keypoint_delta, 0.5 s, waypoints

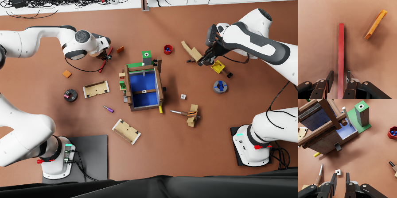R 253 898 534, -49 87 -7, 31 25 92, 21. L -299 1151 712, 9 97 23, 94 -1 -34, 29. Camera 1171, -1 94 35, 100 1 0

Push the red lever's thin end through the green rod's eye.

R500500500502501504499499496 L500502500471501511527501491
